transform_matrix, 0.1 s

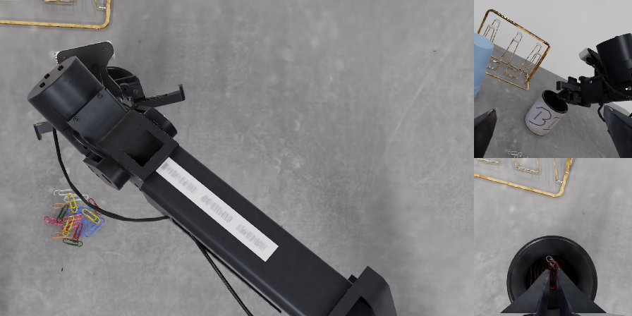R 441 109 119, 60 16 -79, 26 -96 1, 6. L 220 254 220, 96 -25 -10, -15 -81 56, 88. Camera 154 -3 868, 27 -6 -96, 0 -100 6
right matrix: 0.757 0.262 0.598 0.441 0.210 -0.965 0.157 0.109 0.618 0.007 -0.786 0.119; gripper: 0.006
left matrix: 0.220 -0.153 0.964 0.220 0.527 -0.813 -0.249 0.254 0.821 0.562 -0.098 0.220; gripper: 0.088

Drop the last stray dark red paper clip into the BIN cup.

right matrix: 0.757 0.261 0.599 0.439 0.216 -0.965 0.149 0.110 0.617 0.017 -0.787 0.116; gripper: 0.000
left matrix: 0.220 -0.153 0.963 0.220 0.527 -0.813 -0.250 0.254 0.821 0.562 -0.098 0.220
